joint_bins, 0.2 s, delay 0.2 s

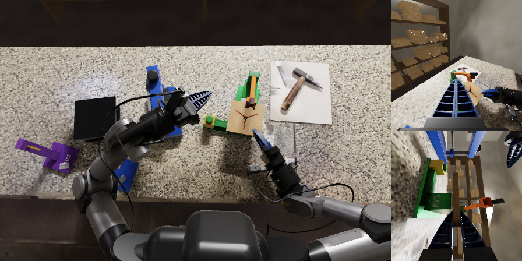R joints -45 -87 88 -125 82 54 -34, 430 -184 107, 85 53 0, 0 0 100, 14. L joints -54 49 -12 -116 70 53 80, 489 2 325, 58 -80 -17, -80 -60 8, 0. Camera 147 1 1083, 28 5 -96, 2 -100 -4

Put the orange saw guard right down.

128 128 128 128 128 128 128 0 97 113 96 151 117 130 117 0
